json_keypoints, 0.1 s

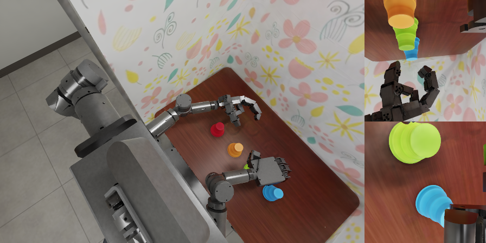R 408 -179 147, 9 -6 -99, -56 83 -9, 74, tips -59 -51 145, -81 -136 145, -57 -155 142, -5 -90 64. L 472 39 206, -33 -94 1, 84 -30 -45, 99, tips -59 60 142, -81 168 130, -61 198 127, -11 105 32. Camera 77 -11 968, 20 27 -94, 80 -60 0
{"right": {"points": [397.8, -172.2, 266.1, 434.4, -217.7, 151.1, 382.1, -140.1, 142.2], "thumb": [-58.8, -51.1, 145.3], "index": [-80.7, -136.1, 144.7], "middle": [-56.6, -155.0, 142.4], "ring": [-5.4, -89.6, 63.9]}, "left": {"points": [511.9, 152.2, 205.3, 521.9, 21.2, 179.2, 422.2, 56.8, 233.2], "thumb": [-59.1, 59.7, 142.4], "index": [-80.7, 168.3, 130.3], "middle": [-61.0, 198.1, 127.4], "ring": [-11.3, 104.9, 31.8]}}

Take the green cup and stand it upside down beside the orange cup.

{"right": {"points": [398.2, -172.9, 280.5, 434.8, -219.8, 165.3, 381.0, -138.4, 156.7], "thumb": [-58.7, -51.2, 145.2], "index": [-80.5, -135.7, 144.5], "middle": [-56.4, -154.6, 142.3]}, "left": {"points": [510.6, 148.4, 205.5, 521.7, 16.7, 180.1, 419.6, 53.9, 235.4], "thumb": [-59.0, 60.5, 142.1], "index": [-80.4, 167.8, 130.3], "middle": [-60.7, 197.6, 127.5], "ring": [-11.1, 104.9, 32.2]}}
